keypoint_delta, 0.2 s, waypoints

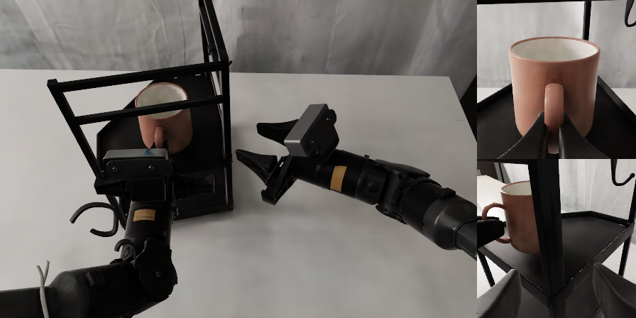R 25 468 369, -83 20 52, 53 1 85, 57. L -119 476 362, -3 14 99, 100 3 3, 10. Camera 707, 0 81 59, 100 0 0

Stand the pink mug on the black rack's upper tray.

R500500500502500504498500496 L499508506483492500502494499
